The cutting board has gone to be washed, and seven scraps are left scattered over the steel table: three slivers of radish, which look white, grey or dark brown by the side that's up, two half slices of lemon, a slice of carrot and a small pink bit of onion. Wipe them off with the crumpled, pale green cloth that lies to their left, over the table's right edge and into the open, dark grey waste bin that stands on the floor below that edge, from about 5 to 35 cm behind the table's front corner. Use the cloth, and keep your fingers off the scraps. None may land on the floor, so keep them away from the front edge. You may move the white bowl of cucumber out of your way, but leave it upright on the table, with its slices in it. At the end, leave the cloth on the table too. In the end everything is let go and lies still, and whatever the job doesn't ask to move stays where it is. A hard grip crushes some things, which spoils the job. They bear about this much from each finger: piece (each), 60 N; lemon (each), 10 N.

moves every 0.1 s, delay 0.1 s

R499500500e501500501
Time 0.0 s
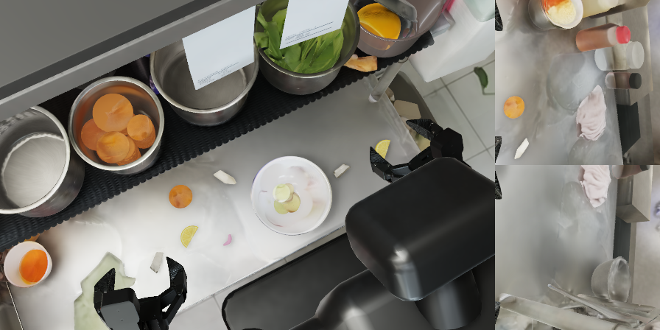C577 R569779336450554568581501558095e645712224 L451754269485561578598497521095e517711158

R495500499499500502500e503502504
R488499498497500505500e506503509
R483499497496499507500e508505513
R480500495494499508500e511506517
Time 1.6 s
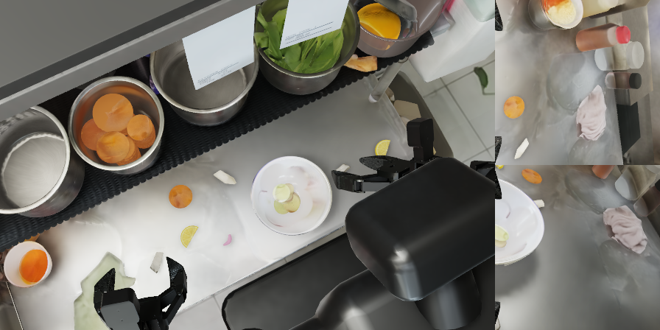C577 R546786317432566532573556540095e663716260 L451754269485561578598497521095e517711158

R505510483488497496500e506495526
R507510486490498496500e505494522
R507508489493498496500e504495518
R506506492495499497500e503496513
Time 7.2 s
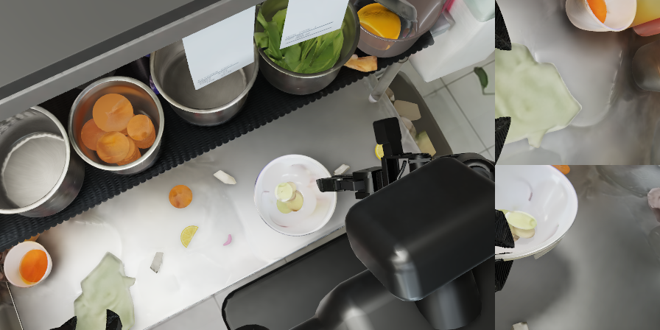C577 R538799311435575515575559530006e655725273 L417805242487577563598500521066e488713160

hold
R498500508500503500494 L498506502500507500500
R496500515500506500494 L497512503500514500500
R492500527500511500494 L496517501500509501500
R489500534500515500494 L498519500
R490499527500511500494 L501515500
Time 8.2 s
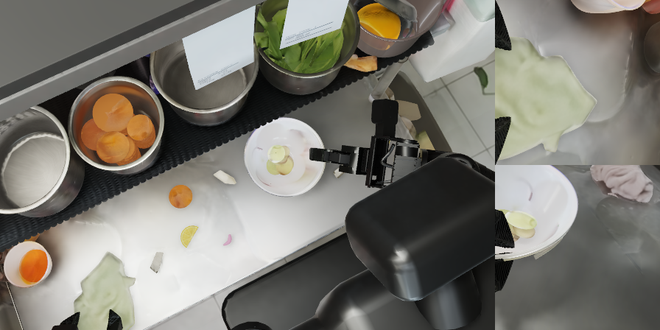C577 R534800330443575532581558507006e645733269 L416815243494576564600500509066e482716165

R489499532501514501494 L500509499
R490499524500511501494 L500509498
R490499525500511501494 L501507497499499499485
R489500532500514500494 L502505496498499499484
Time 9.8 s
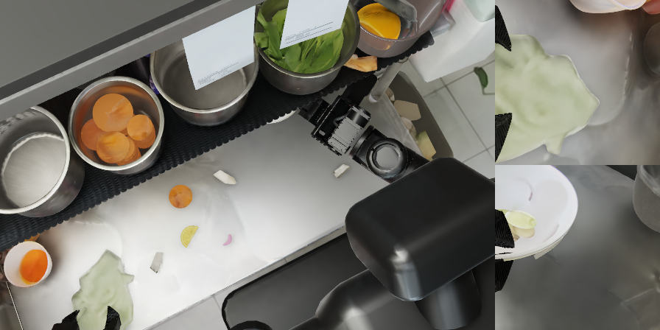C577 R525806365465574557574560468006e617743279 L415816244494576565600501509059e481718166

R501505497499499499532e504499505 L503505495
R501505498499499499532 L503505495
R502504498500500499528 L503505495
R502502499500500499512 L503505495
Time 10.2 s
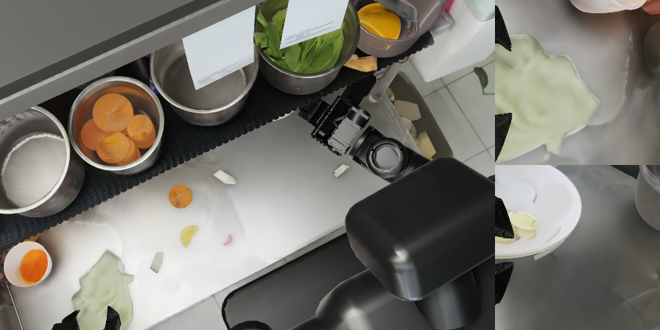C577 R525807365465575556574559468030e618743280 L415816244493576565600501509059e481718166

R500502498 L503505495
L503505495
L503505495
L503505495
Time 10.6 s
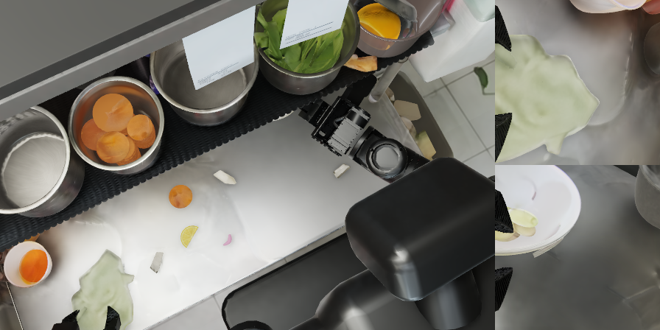C577 R525807365465575556574559468037e618743279 L415816244493576565600501509059e481718166

R504492494 L503505495
R508483488 L503505495
R507488491 L503505495
R507490492e515496504 L503505495
R508488492e516496505 L503505495
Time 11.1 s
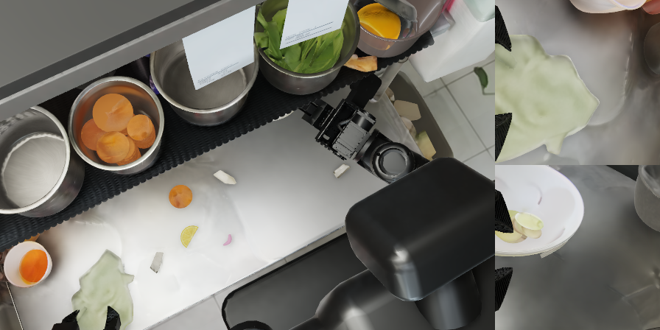C577 R527803361465575556574559468037e622743278 L415816244493576565600501509059e481718166

R506487492 L503505495
R504492495 L503505495
R504494495 L503505495
R504494495 L503505495
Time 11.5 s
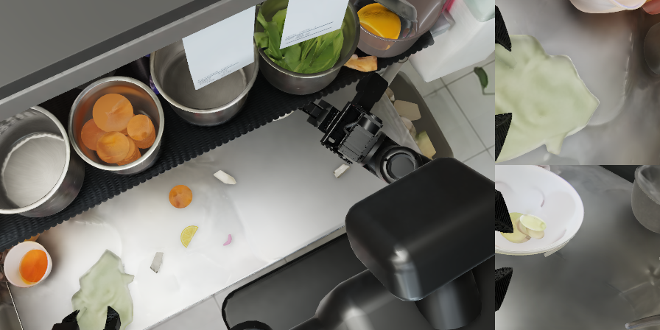C577 R529799358465575556574559468037e626742278 L415816244493576565600501509059e481718166

R504494495 L503505495
R503495496e507497503 L503505495
R503495497e507497504 L503505495
R502495498 L503505495
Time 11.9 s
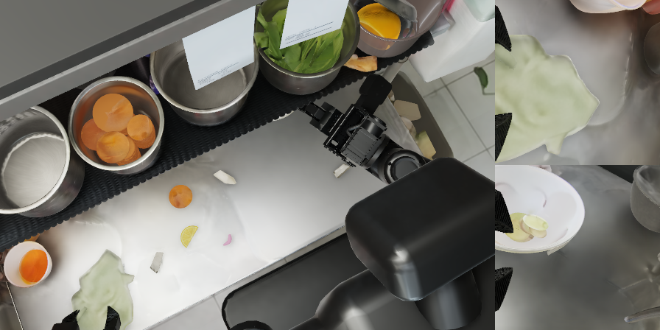C577 R530797356465575556574559468037e628741278 L415816244493576565600501509059e481718166

R502495499 L503505495
R502496497 L503505495
R502497498 L503505495
R501498499 L503505495
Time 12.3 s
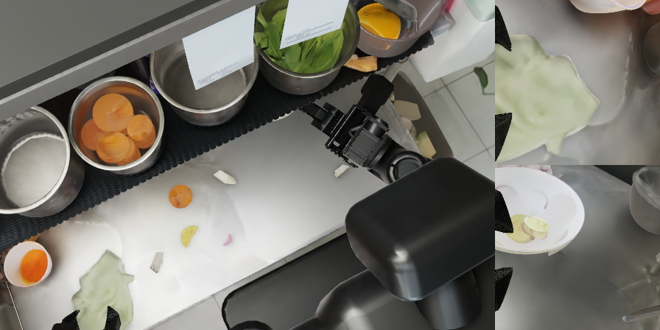C577 R531796356465575556574559468037e629741278 L415816244493576565600501509059e481718166

L503505495
L503505495
L503505495
L503505495
L503505495
L503505495
L503505495
R510501493502493497540 L513504499499498499490
R520503487504487493540 L524504504499496499490
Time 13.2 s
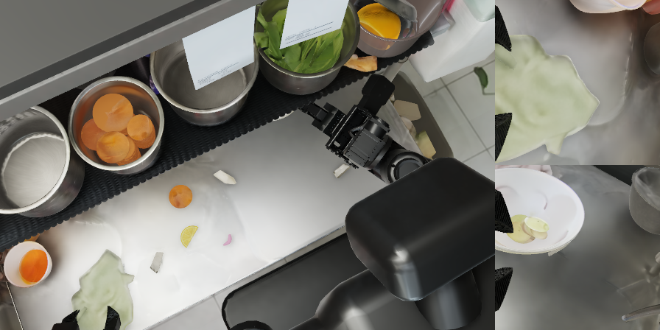C577 R531795355464575556575559470041e631740279 L415816244493576565600501509059e482718166

R524505486505487492534 L536505507497495498490
R520504487504488493516 L541506507496494497504
R516503488503489494506 L541507507497495497500
R516502489503490495500 L542507506496495497500
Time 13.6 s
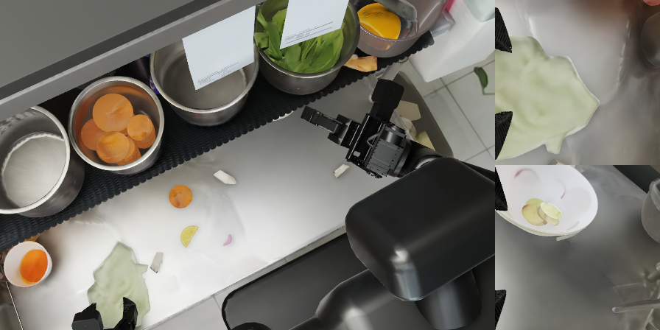C577 R539796350462575554585552487079e642734281 L425815249487577563599502517057e490717163

R517503488503489495500 L543508506496494496500
R516504488503490494500 L543508506496495496500
R517503489504490494500 L542508506496495496500
R516502488504489494500 L544508508496495496500
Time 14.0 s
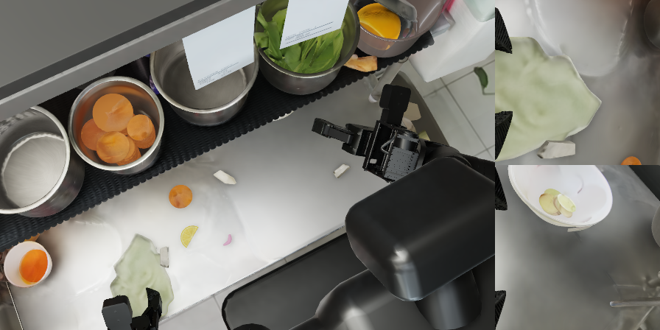C577 R545797345460576552589546502079e650728284 L438815253483579559597502525056e499718162

R517503489503490494500 L542508507496495496500
R516503489503490494500 L542508508496496496500
R517503488503489494500 L543508509496496496500e509500500
R516503488503490495500 L542508509496496495500e504499500
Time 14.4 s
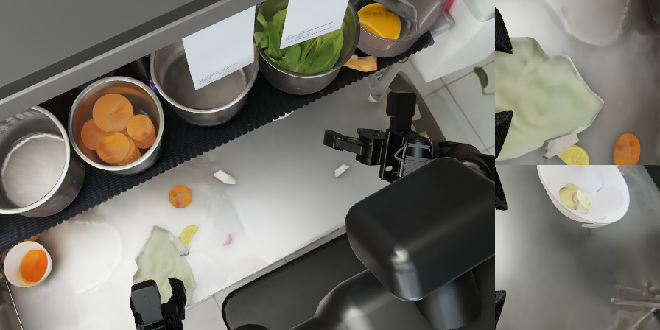C577 R551798340459577549591538517079e657722287 L450815258479581555595503531056e506719163

R516503489503490494500 L542508509496498495500
R517504487503489494500 L542508510496499495500
R516502489503489495500 L542508511496499495500
R518504487503489494500 L541508512496499496500
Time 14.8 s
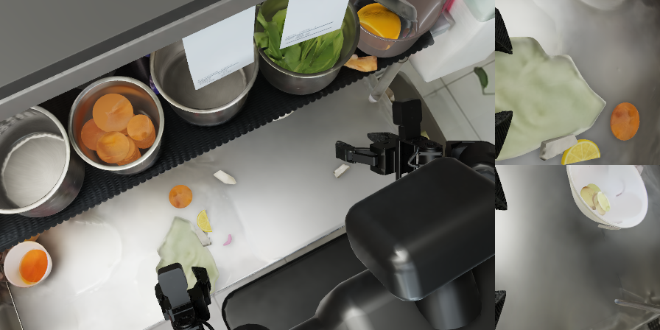C577 R557798336458578547590529532079e662715290 L463816264479583551594502535056e508721164

R518503488504489494500 L542507514496499496500e499508508
R516503488503490494500 L541507513496500495500e495508507
R516503487502490494500 L540507512495502495500
R517503487503489494500 L541507513495501496500
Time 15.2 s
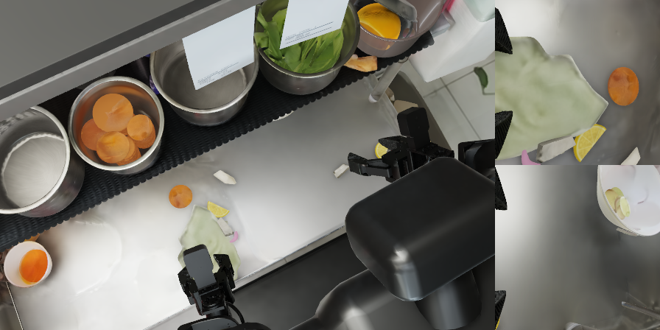C577 R563799331458579544586520546079e666708293 L475816270479585548593502536056e509724168

R517503488503490494500 L540507513496501496500
R517503488503490494500 L540507514496502495500e498512514
R517503488503489494500 L540507514495503496500e496513516
R516503488502490494500 L536507512496504496500
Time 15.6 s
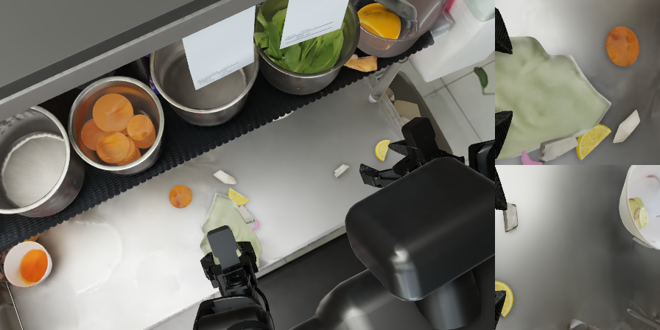C577 R569800326458581542580511559079e669701296 L487816277481587545594502535056e511729174

R516503488503490494500 L537507512497503496500
R517503487504489494500 L538508513497503497500
R517504487502490495500 L537507512497504497500e498510515
R509502492500494497500 L536507511497505498500e494510514
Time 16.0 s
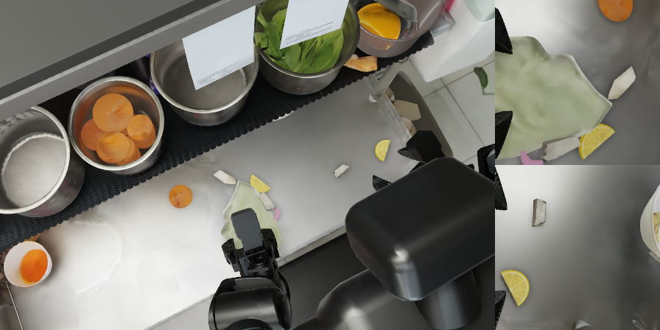C577 R575801322459582540571501571079e671695299 L500816285485588544595500532055e513734180

R504501498 L535508512497505499500
L536508512497505498500
L534507510497505498500
L530507508498504498500e496507513
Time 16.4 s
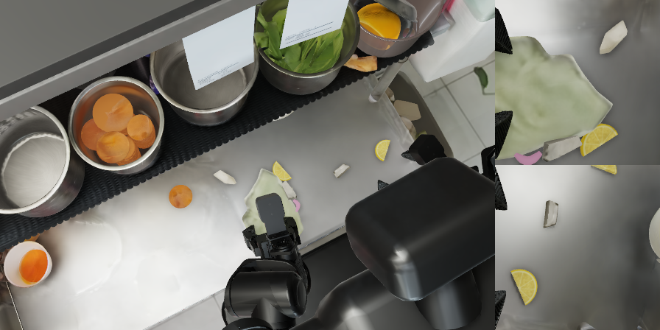C577 R577801320459583538568500573079e671693300 L511816292487589544596501527055e513737186

L509507494498502498500e486502499
L484507480497500500500
L468507472497498501500
L464507470497497501500e479490479
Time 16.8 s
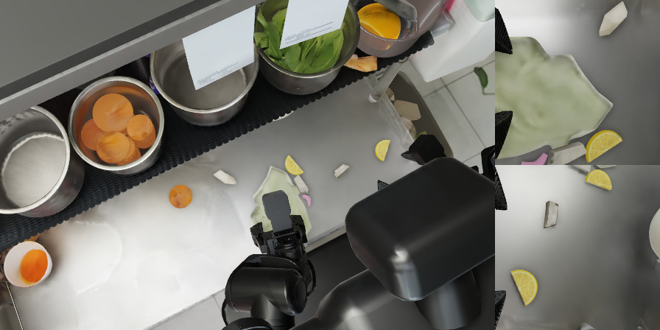C577 R577801320459583538568500573079e671693300 L513816291491589545597497525055e509738187

L464507470497497502500e479489480
L463507471497497503500
L464507470498497502500
L465507470498497502500
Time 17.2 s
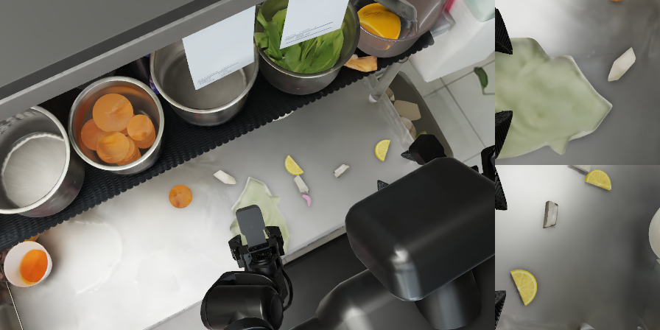C577 R577801320459583538568500573079e671693300 L501816285489589545596497529055e502734179

L465507469498496503500
L465507468499496503500
L467508468499497502500
L467508468499497502500
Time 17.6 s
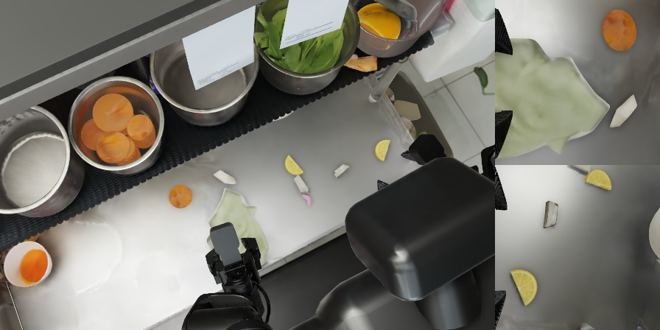C577 R577801320459583538568500573079e671693300 L488816278486587548594497533055e497728172

L466508468499497503500
L466508467499497503500
L466508467499496502500
L465509466498496502500
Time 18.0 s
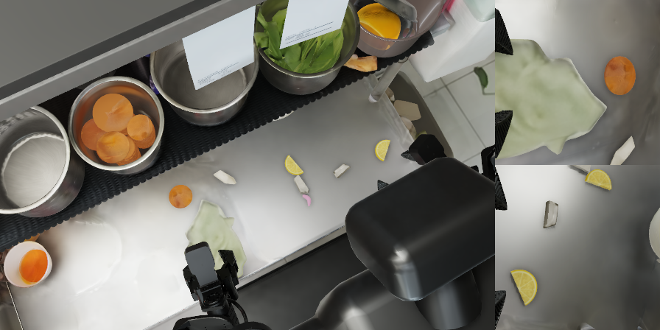C577 R577801320459583538568500573079e671693300 L475815271482584551593498537055e494720165

L468509467498497502500
L466508472499497502500
L463509476499497502500
L463508479498497502500
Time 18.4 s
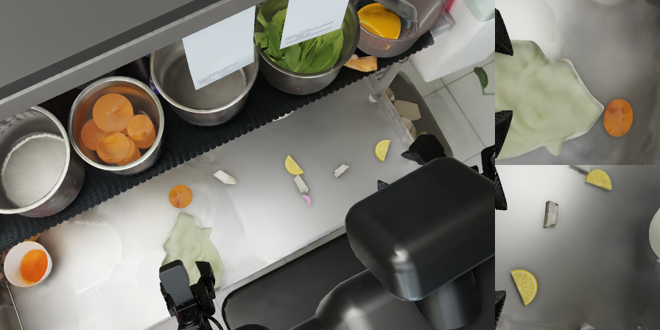C577 R577801320459583538568500573079e671693300 L462815265479582553592498540054e491716162

L464508488498498501500
L464508498
L464508502498499502500
L469507508498500502500
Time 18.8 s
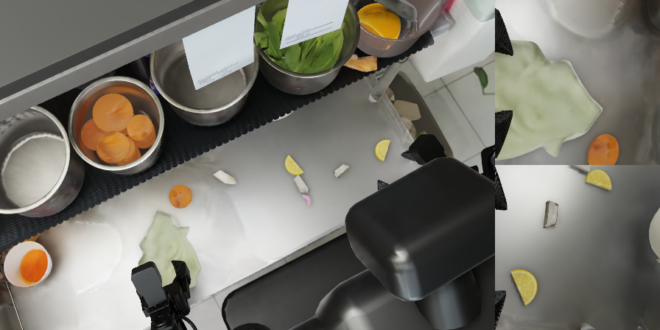C577 R577801320459583538568500573079e671693300 L449815267478581555591498540055e487717164

L472508513498501501500
L474508516
L478508516497502500500
L482508514497502500500
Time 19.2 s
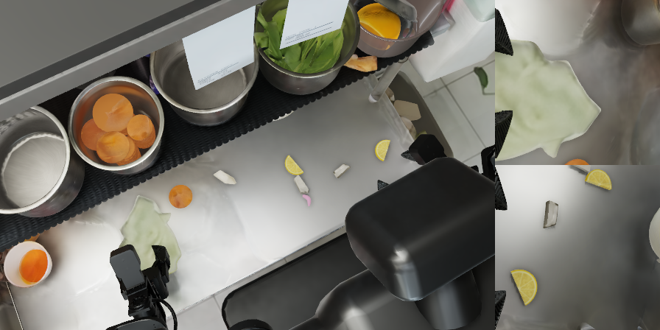C577 R577801320459583538568500573079e671693300 L438815276477580556592499538055e480722171

L485508511e491511517
L489508508498501499500e495510514
L492508505
L493508502
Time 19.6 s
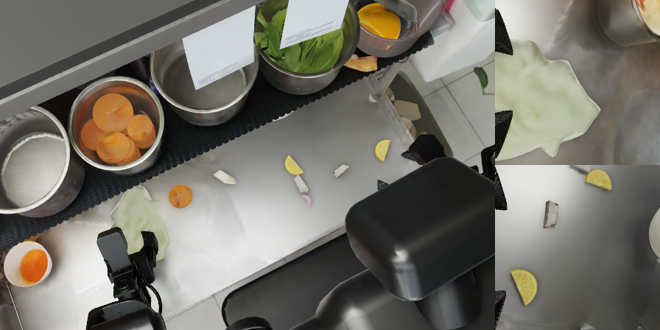C577 R577801320459583538568500573079e671693300 L432815283478580557593500536055e475725178

L495508500
L497508498
L498508497
L499508496498501499500
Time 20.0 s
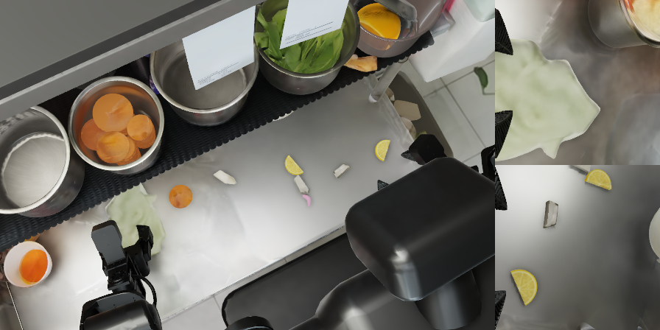C577 R577801320459583538568500573079e671693300 L429815286478580557593500536055e473727181

L499508496
L499508496
L498508497
L499508495
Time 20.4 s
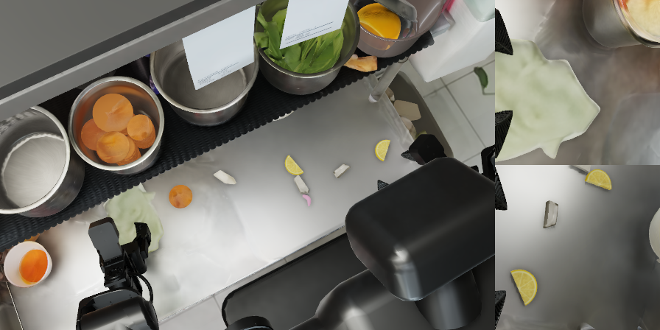C577 R577801320459583538568500573079e671693300 L428815288479579557594499535055e472727182

L501508493
L502508492
L502507492
L502507492
L502508492
L502508492
L502507492
L502507492
L514508495496502499500
L527508498495505499500
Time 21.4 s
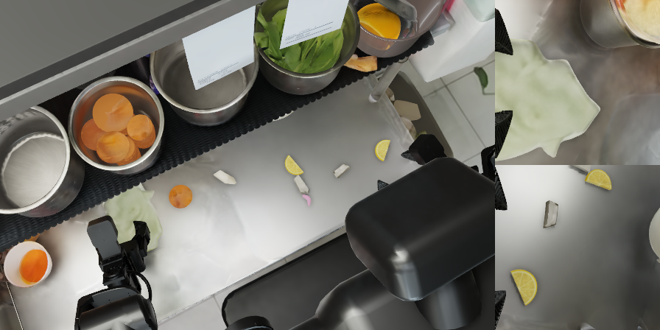C577 R577801320459583538568500573079e671693300 L428815289479580557594500534055e472727183

L539508503495508497500
L545509505495510496500
L540509504495509497500
L540509504495508497500
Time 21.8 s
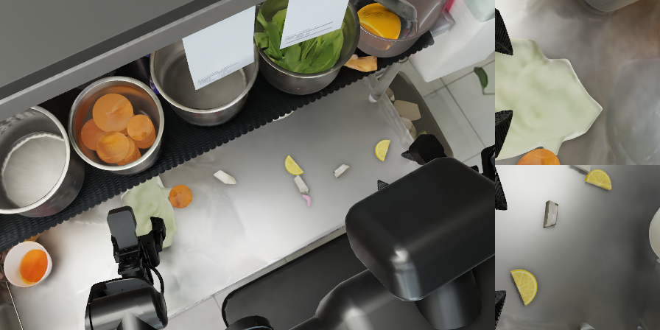C577 R577801320459583538568500573079e671693300 L439815292485582556597501525054e470727184

L542509505494509497500
L541509505495509497500
L541509506496507498500
L542509507496505498500
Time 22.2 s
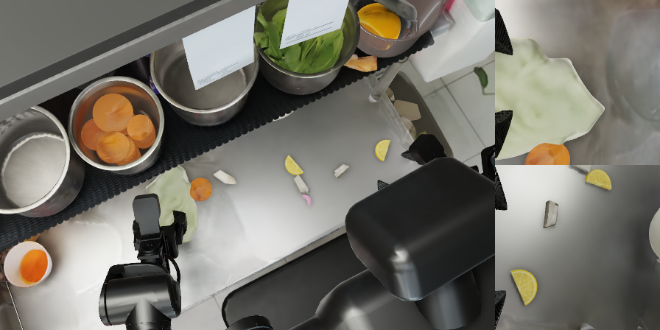C577 R577801320459583538568500573079e671693300 L451815296491584554599502514054e470729187

L544509507497505497500
L543509507497504497500
L543509507497502497500
L541509507497502497500
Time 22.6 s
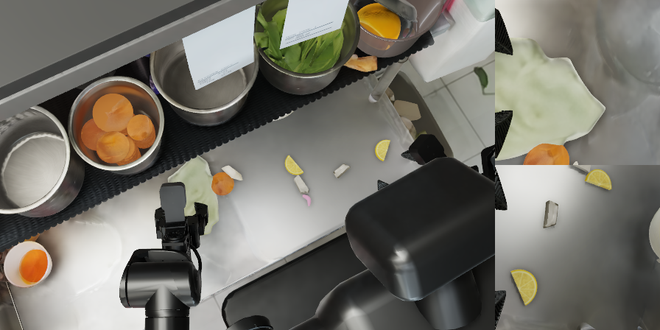C577 R577801320459583538568500573079e671693300 L464815302493584553600503509055e473733192

L540508507497501497500
L542508508497499497500e528516513
L541508508498499497500e529515512
L542508507498499497500
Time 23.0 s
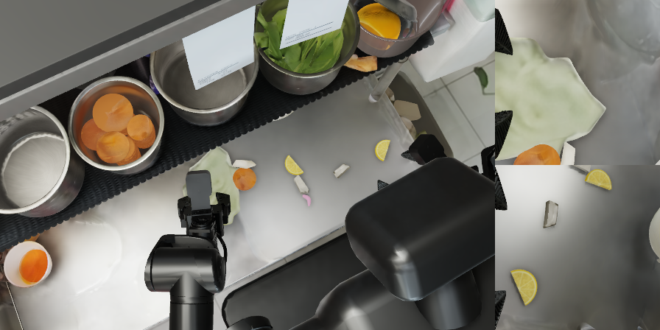C577 R577801320459583538568500573079e671693300 L476815308493584553599502510055e480738197

L541508507497498498500
L541508507497498497500
L542509499496497497500
L542509491495496498500
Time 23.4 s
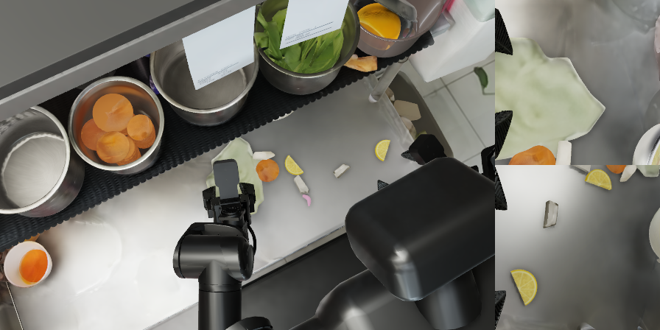C577 R577801320459583538568500573079e671693300 L489815313491585552599502515055e491743202

L542509488495497497500
L532509474494498496500
L523509460493498496500e507494478
L517509458493498497500e502493476
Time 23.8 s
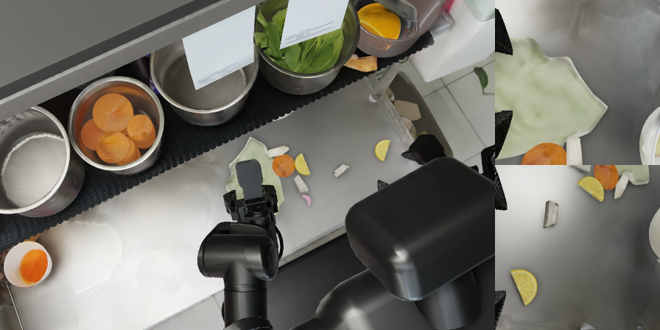C577 R577801320459583538568500573079e671693300 L500815309490587549598500520055e501743201

L509509457494499499500
L506509454495498500500
L504509454496498500500
L504509458496499500500e496485469
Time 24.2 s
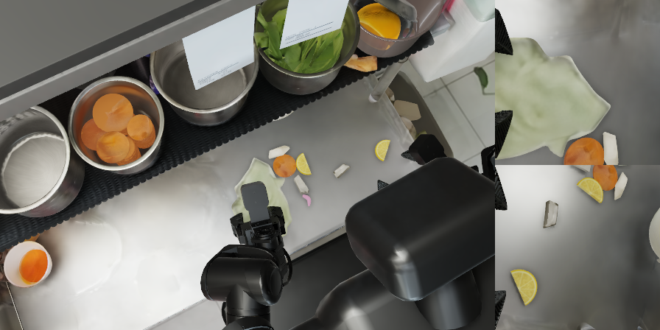C577 R577801320459583538568500573079e671693300 L503815296490588546597499524055e501740190

L503509460496499500500
L502507471496500500516
L502506481496500500516
L501499489497500500512
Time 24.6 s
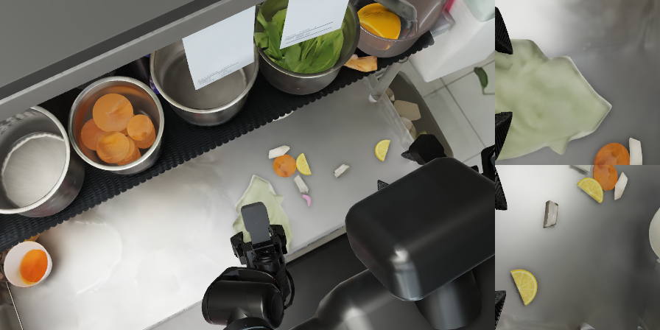C577 R577801320459583538568500573079e671693300 L503816286489589545597499525061e500735182

L502491494498500500505
L500471499
L500456500e507501501
L498469502e502501501
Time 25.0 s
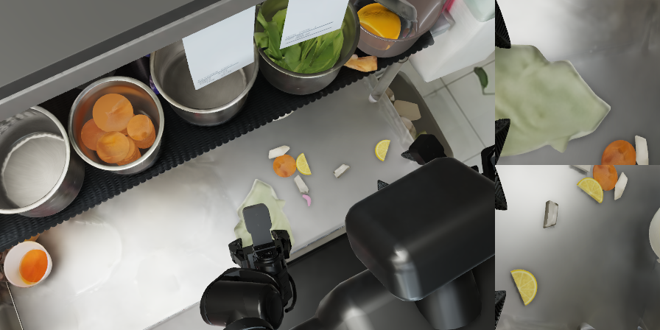C577 R577801320459583538568500573079e671693300 L504809283489590542597500524070e501735181

L497490502
hold
hold
hold
R486501493501496501500 L487496498502500500524
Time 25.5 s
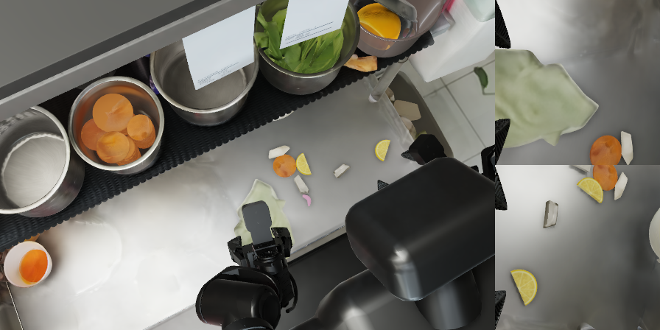C577 R577801320459583538568500573079e671694300 L504804284489590542597500525070e501735181

R472502486501492501500 L474492496504499501524
R464501482500492502500 L465491492504499503519
R472498490500495503500 L479495493502499501508
R472498489500494503500 L478495493502499501500
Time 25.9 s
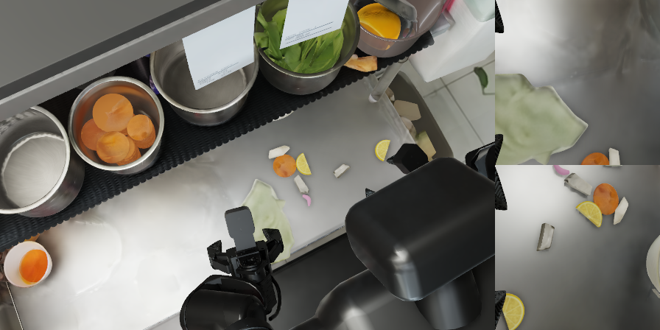C577 R568803316455582535561499579079e668702297 L495801283488588547597500526093e495731176

R469501485500491502500 L474492494504499501500
R463500483500491503500 L466491492504499503500
R474499491500495502500 L479495493
R474500490500495502500 L478495493502499501500
